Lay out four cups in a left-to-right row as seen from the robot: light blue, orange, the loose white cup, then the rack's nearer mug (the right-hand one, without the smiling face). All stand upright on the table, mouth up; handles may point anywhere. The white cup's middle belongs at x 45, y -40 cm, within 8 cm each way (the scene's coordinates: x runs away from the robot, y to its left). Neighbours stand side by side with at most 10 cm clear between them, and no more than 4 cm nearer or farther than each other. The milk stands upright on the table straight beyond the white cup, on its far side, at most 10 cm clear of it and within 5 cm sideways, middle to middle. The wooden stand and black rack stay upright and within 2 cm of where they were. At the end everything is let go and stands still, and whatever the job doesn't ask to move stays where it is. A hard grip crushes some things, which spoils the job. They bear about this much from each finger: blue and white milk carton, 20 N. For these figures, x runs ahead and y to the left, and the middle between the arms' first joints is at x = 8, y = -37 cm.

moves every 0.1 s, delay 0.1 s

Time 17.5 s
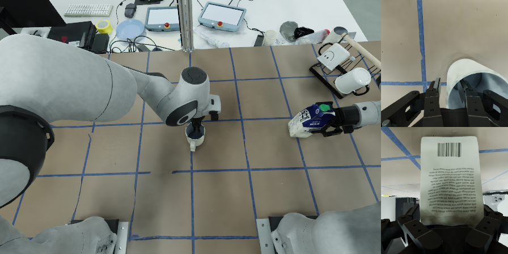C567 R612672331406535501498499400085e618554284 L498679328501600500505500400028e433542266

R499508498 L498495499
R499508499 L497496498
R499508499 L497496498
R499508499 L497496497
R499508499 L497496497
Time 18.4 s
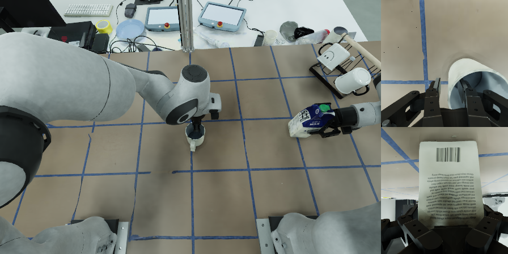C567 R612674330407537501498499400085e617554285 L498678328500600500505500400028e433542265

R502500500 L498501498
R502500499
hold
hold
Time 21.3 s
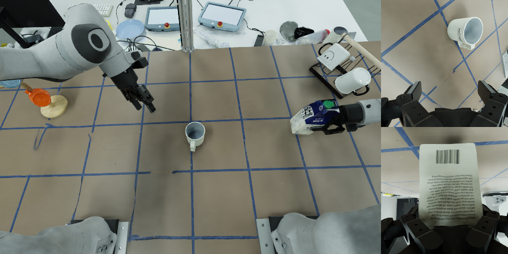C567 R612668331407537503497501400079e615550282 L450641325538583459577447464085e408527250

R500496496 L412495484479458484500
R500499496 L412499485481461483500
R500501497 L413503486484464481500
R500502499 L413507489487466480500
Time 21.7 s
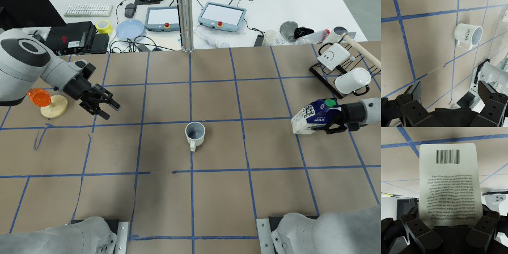C567 R612666331407538503497500400079e615548281 L422640321568566468572431509085e398526248

R500502500 L413514493489468479500
R501502501 L412521497490470479500
R501502501 L411527500492472478500
R501502501 L409531504493474478500
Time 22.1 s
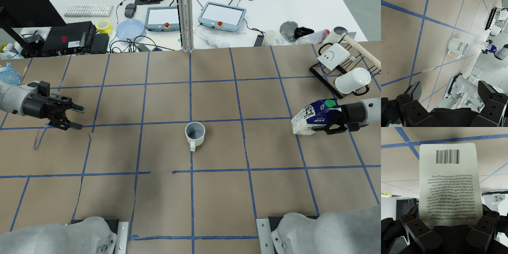C567 R612666330407538502498500400079e615548280 L394641316588547492547420537085e387528250

R501502501 L407534510496477478500
R501502501 L405536513497478479500
R501502501 L404538517499480480500
R501502501 L404539519500481480500
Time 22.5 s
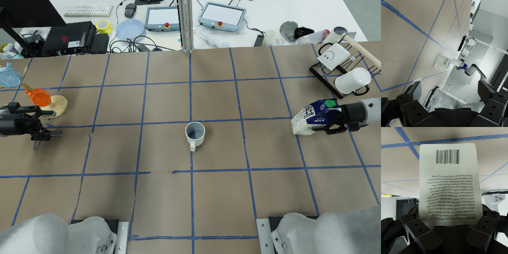C567 R612666330407538502498500400079e615548280 L367647316594528520516413546085e370539259

R501502501 L405538523502483481500
R501502501 L407538527504485482500
R501502501 L413535533505487483500
R501502501 L419532538505489483500
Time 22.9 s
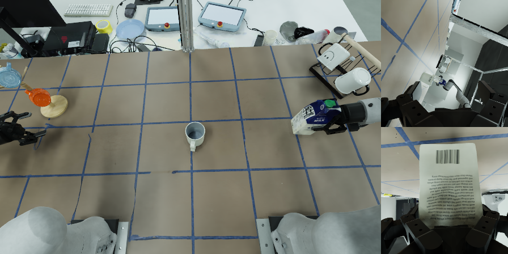C567 R612666330407538502498500400079e615548280 L342654321590512542493410542085e353555263

R501502501 L431526541504491485500
R502502501 L441522542503494487500
R502501501 L456516540503497489500
R501501501 L467512538502499490500
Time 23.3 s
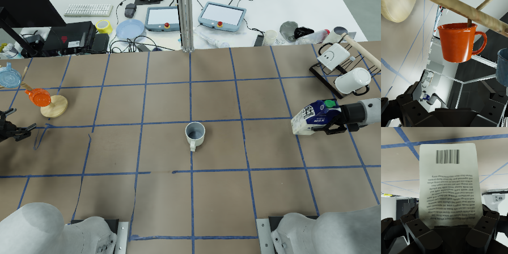C567 R612666330407537502498500400079e615548281 L317660333581496559473408530085e338577261

L481510531501501492500
L490509526500502493500
L498508517498504495500
L503507511497504496500
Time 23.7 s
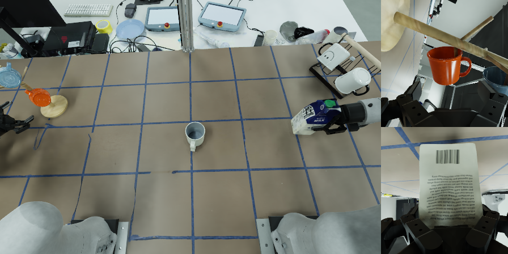C567 R612666330407537502498500400079e615548281 L309661342577489562468408524085e334587261

L504507506497504496500
L503508504496504496500
L503509503496504496500
L503509502496504496500
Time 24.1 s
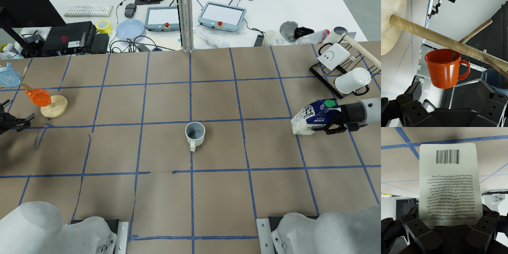C567 R612666330407537502498500400079e615548281 L309661343578488562468408523085e334589261

L503509502496504496500
L503509502496504496500
L503508502497504497500
L502505502498503498500
L501502501
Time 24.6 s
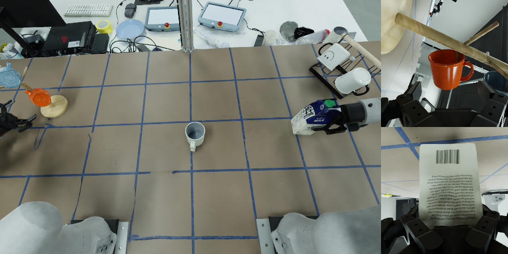C567 R612666330407537502498500400079e615548281 L310663344578487561465410526085e334591261

hold
L500497500
L500497500
hold
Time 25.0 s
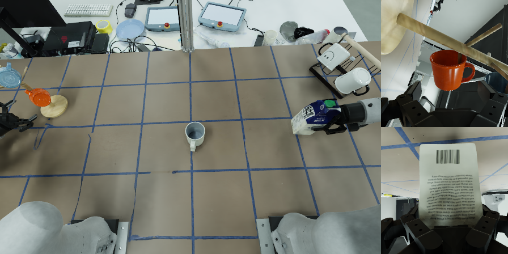C567 R612666330407538502498500400079e615548281 L310663344579487560465411527085e334593261

hold
L501500498
L501500498
L501500498
L501500498
R496500501500499500500 L504500501500501501500
R492500501 L507500504
R477499504500496500500 L514499510500502501500
R463499507499493499500 L521499515500503501500
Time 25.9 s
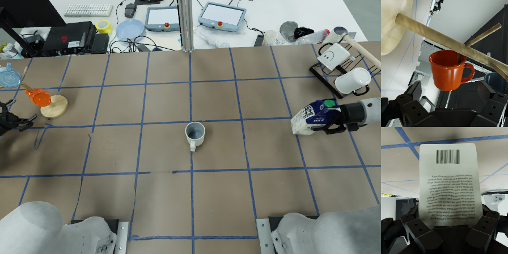C567 R611666331407537501498500400079e615548281 L310663345579487560465410527085e334593262

R440497511499490498500 L526498518
R424494513498488497500 L528497520
R411489515498488497500 L525496518
R406484515498489497500 L522495515
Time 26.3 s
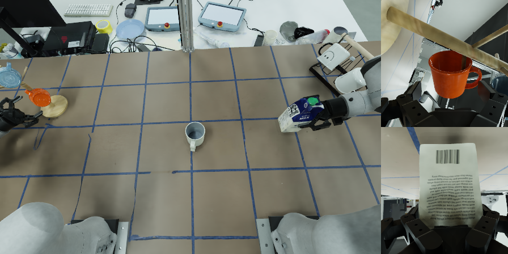C567 R599667334408538493508500400079e611548283 L316663349581487557466411529085e336593264

R406481516498491498500 L518495512
R408479517498493498500 L516495511501497501500
R409479518499494499500 L514496509501497501500
R410481518499495500500 L513496509501497502500
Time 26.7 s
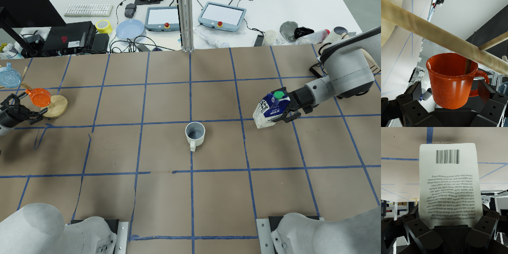C567 R571665338411540477525498403079e599545283 L321662352582487556466411530085e338590267

R410482519499495500500 L510497508502497502500
R410483522499495500500 L508497507502497502500
R410486524499494501500 L506498506502496502500
R409488525499494501500 L504498505502496501500
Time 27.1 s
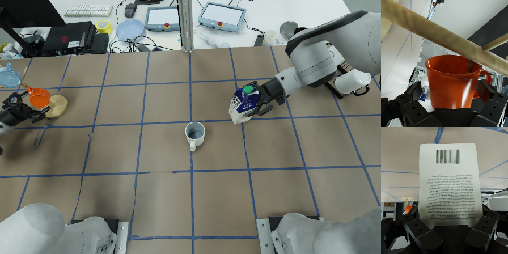C567 R540660342416542466536499407079e588545283 L324662354582488555466411531085e339588267

R410495526498493502500 L504498504502496501500
R411502527498493502500 L503498504502497501500
R419512526497492503500 L503498504502497501500
R426520525497492504500 L502498504502497501500
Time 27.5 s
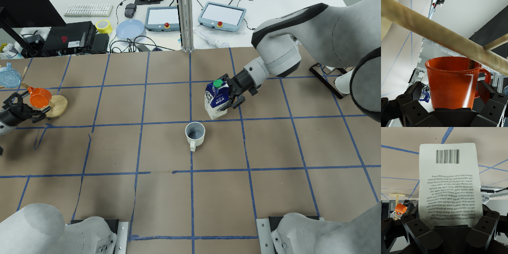C567 R513657346420543457547500412079e580549286 L324662354582488556466411530085e339587268

R441528522497492504500 L501498503
R454533519496493504500 L500498502
R472532514496495503500 L500498500500499500460
R485528510496496502500 L499498500500500500460
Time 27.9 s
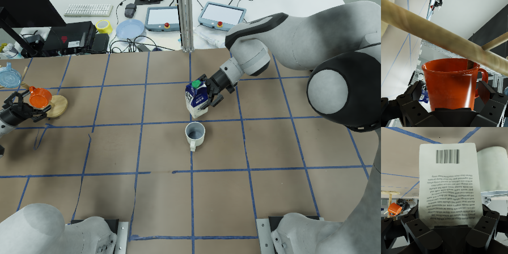C567 R495665350423540451554502416079e573561294 L325661355581488558466410528085e339586267

R493518506496497501500 L499496500500500500461
R497509504497498501500 L500494500500500500475
R497501503 L503487497500500500478
R498497501 L506481495500500500478
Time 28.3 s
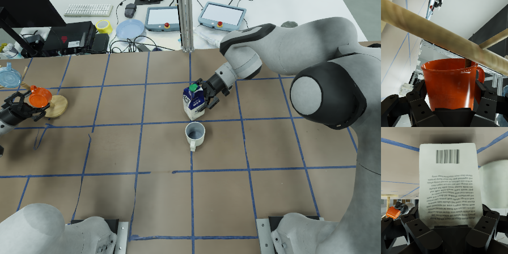C567 R493672352423538449556501417079e571569298 L325660355580488558466410528067e340584267

R498495500 L516477489500501500478
R498496500 L525476483
R498496499 L532477478
R498497499 L535479475
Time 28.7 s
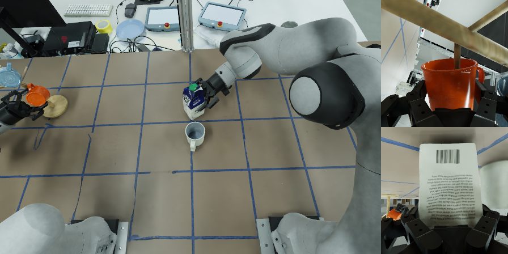C567 R493672352423538449556501417079e571570298 L327655354580487559465410527067e341579267

R499498499 L531484475
L526487477498502502490
L517492482498502502490
L511496486498503503490
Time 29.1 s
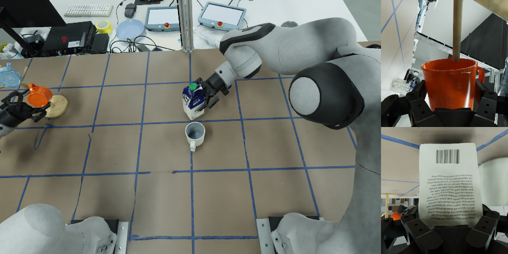C567 R492671352424537447557500418079e571570299 L337649348579485559464411526067e345567265

L506500490498503503490
L503502492498503503490
L501503494498504503490
L501503494499504502490
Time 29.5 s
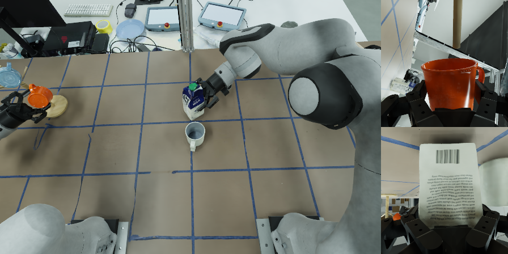C567 R492671352424537447557500418079e571571299 L339647347578486560463411526067e347564264

L500503495499504502490
L500503495499504502490
L499502496499504502490
L499501497500503502490
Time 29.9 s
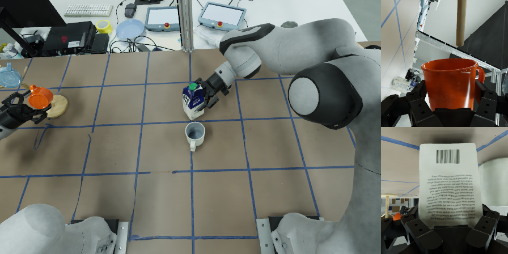C567 R492671352424537447557500418079e571571299 L340648346579487559465411527067e347564264

L498499499
L498498500
L499499500
hold
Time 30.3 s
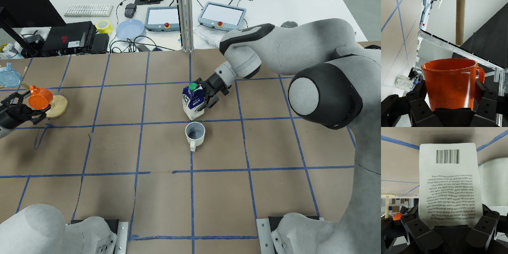C567 R492671352424537447557500418079e571571299 L339648345581489558467410528067e347564264

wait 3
L500502500
L500502500
R500503500 L503503500501500500490
R500507500 L507503499502500501490
R500510500 L522505496508499504490
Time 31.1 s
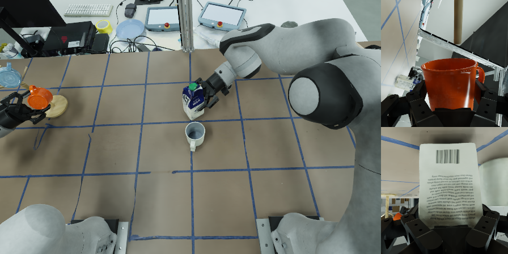C567 R492671352424537447557500418079e571571299 L339648345581488557467410528067e347564264

R499512500 L537507494512498507490
R499512501 L559508489519497511490
R499510502 L576507486523496514490
R499508503 L590503484527495517490
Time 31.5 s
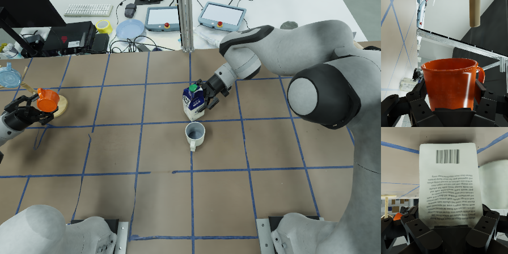C567 R493673351424537447557499418079e571571299 L349651344582486556474404514067e349563266

R498506504 L597498482528494520490
R498505504 L600493481529493522490
R498504503 L600491480529492523490
R499503502501500500506 L599490480529492523490
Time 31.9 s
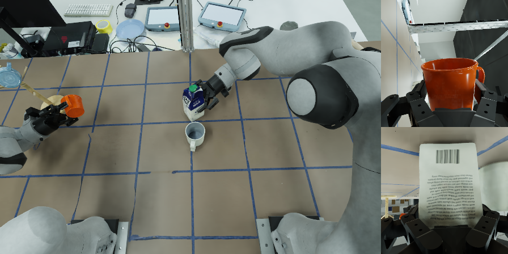C567 R492674352424537447557499418079e571572299 L376654339584484552493402482067e356557268

R499502501501500500506 L599491480528492524490
R504500499501500500505 L598494479529493525490
R509498497 L598497478529495527490
R516495501 L596501476529497528490
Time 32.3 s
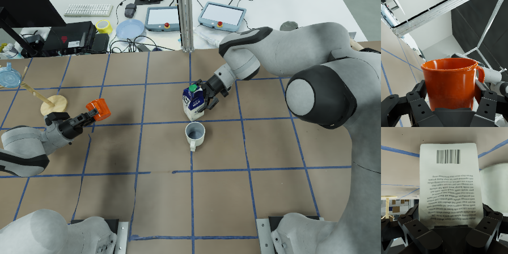C567 R492675352424537447557499418085e571573300 L406654334585486551515414451067e366549269

R521491505 L594505475529498529490
R529485511 L590512474530500530490
R535479515 L586518473530502530490
R547474515501496499500 L578527473529504530490
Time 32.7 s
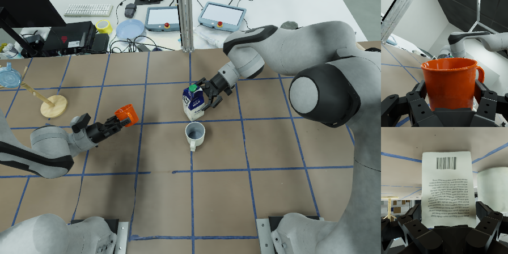C567 R498674355423538448556500417085e574573300 L435657328588494547535443426067e377544271

R557471514502493496500 L572533474529506529490
R570472504504484491500 L561539476526507527490
R578473494506477487500 L553543479524508524490
R584477488508469485500 L541546482520507520490
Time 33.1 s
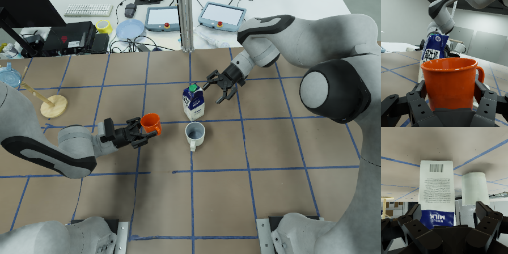C567 R516668360431543442564499423085e579572301 L457665321592506539540480410067e388544275

R586481486509463484500 L533547487517506516490
R588487488507458484500 L522543493511503511490
R588492491506456484500 L515540498506501508490
R586498496503453484500 L508531500502499505490
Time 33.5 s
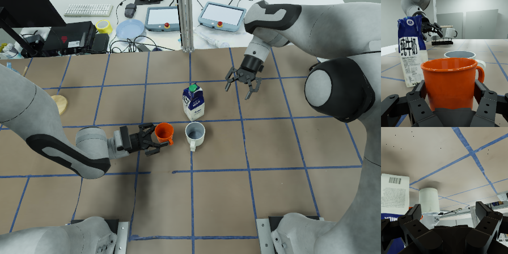C567 R544664357465559427587492452085e581571301 L467676317593513533533503406067e393549280

R584503500500452485500 L504524502500498503490
R582506504496452486500 L502516502499497503490
R581506507494452486500 L501512501499497503490
R581505509491452486500 L500509500499497503490
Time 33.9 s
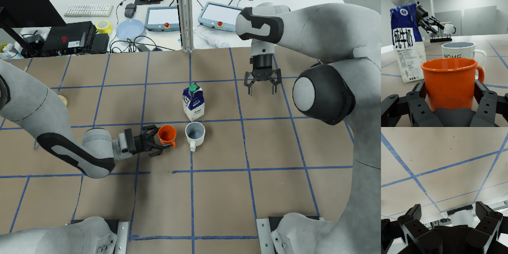C567 R569665357508563423597479493085e577575302 L468681317593514533532505406067e393554284

R581502510489453486500 L501507500499498502490
R581501513487454486500 L501507500499498502490
R582500512485454486500 L501507500499498502490
R583499511482455485500 L501507499499498502490
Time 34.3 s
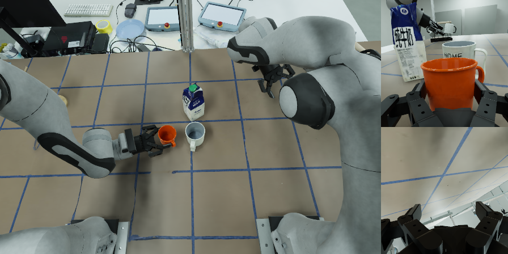C567 R598668364560551438580463547085e572579302 L468682317593515533533506406067e393554284

R584497509480456485500 L502505498
R582494507479459484500 L503502498
R579491506479461484500 L503500499
R572488504480466485500 L501499500
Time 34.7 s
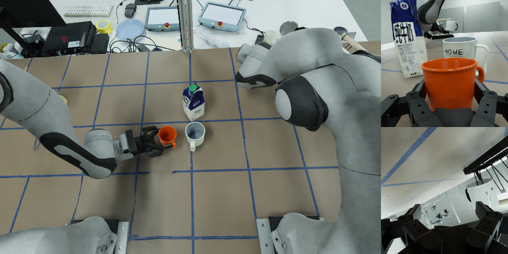C567 R623672373590528467542462583085e570579301 L468683317592516535534505406067e393555285

R566486502481470487500 L500498500e505497499
R556485499484476489500 Le506497499
R549484498486481490500
R538484495489487493500 L498498500
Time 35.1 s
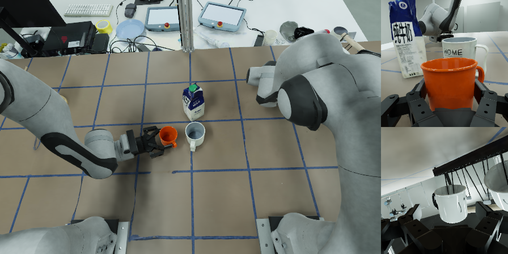C567 R643673379599510496506473596085e571577301 L469683317592517535534505406067e394555285

R530485493492491495500 L497498501
R521486492495496497500 L497497502
R515486490497499499500 L498496502
R510487490 L499496501
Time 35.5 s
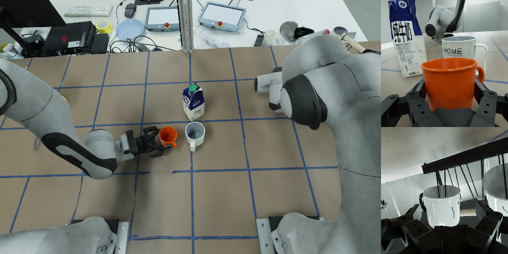C567 R651672381600505506495479598085e572577301 L468684317592517535534505406067e395555285

R507487489 L500497500
R507487489 L501497500
R507487489 L500498500
R507487489 L500498500
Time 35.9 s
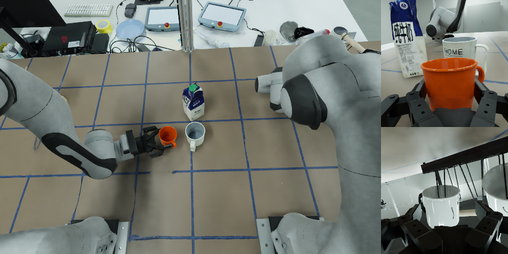C567 R652672381600504507494480598085e572577301 L468683317592516535535505406067e395555285

R506489489
R503492491
R500496493
R499499497
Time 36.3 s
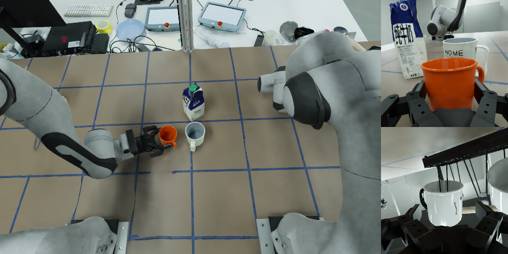C567 R654669379600504506495480598085e572574300 L468683317592516535534506406067e395555285

R499501499
R500502501
R501502501
R501502501
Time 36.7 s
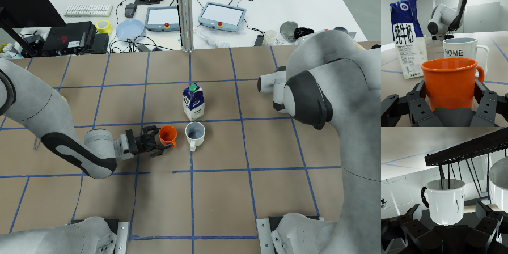C567 R653668378600505506495481598085e572573300 L468683317592516535534506406067e395555285

R501502501
R501502501
R501502501
R501502501
R501502501
R501502502
R504502501 L500504500
R508502500 L500508500
R517502500 L500511500
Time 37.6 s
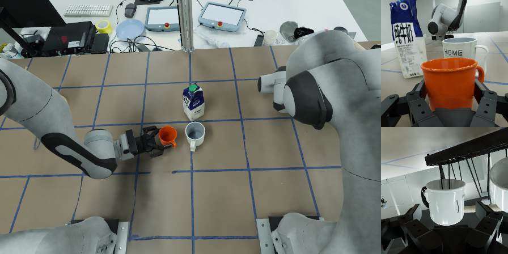C567 R654668377600504506495481598085e572573300 L468683317592516535534505406067e395555285

R525502500499500500500 L501513500
R531502501 L501513500
R534502503 L502514500
R532501505 L502513500
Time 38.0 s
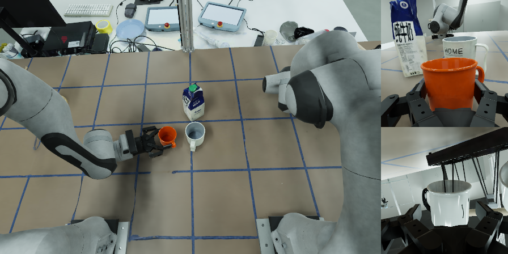C567 R660669376600505505496482598085e574573300 L468684317592517535534505406067e395555285

R528501507 L502513500
R520501508 L503512500
R514501508 L503512500
R509501508 L503512500500500499518
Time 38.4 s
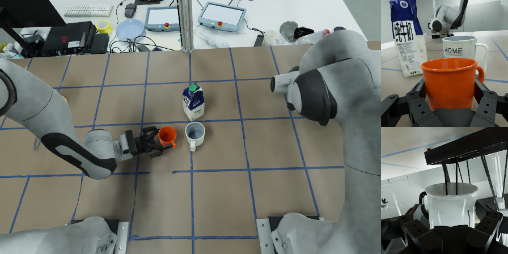C567 R668669376600505504497482598085e577574301 L468684317592517535534505406067e395555285

R506501507 L503511501500500499518e504511508
R504500507 L499508501501500499518e503508506
R503500506 L494503500501500499512
R503500506 L482495496
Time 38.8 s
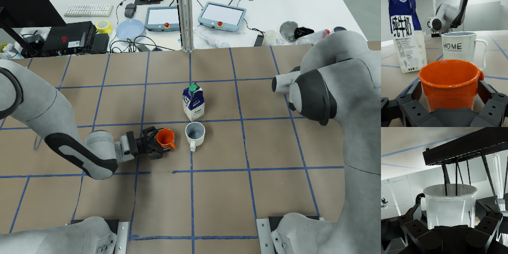C567 R670669376600505504497482598085e578575302 L468687316592517535534504406085e396557286

R503500506 L471487491
R503500506 L454475486498498496500
R503500505 L440464481494495493500
R502501503 L425453482484489485500
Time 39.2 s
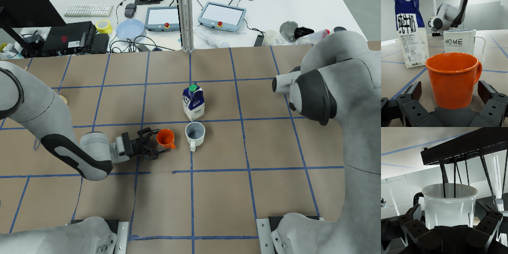C567 R670669377600505505496482598085e578575302 L461687315592517535535503406085e393557286

R501501502 L415445485476485479500
R499500501501500500470 L408442488471484474500
R498499500501500500470 L406442490469484472500
R498495499501500500473 L406444493469487472500
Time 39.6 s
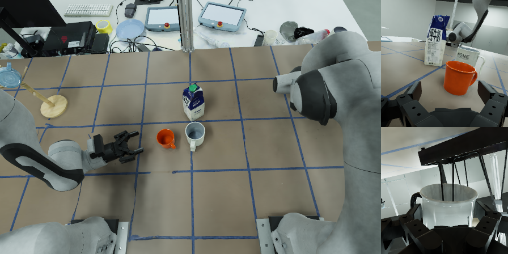C567 R671669378600504506495482598082e579576302 L436677312589507544545474414085e380553280

R499491499501500500473 L409445495469490472500
R499480498501500500473 L411447498470493473500
R499469497 L411448502471495474500
R496453495 L411451506472497476500
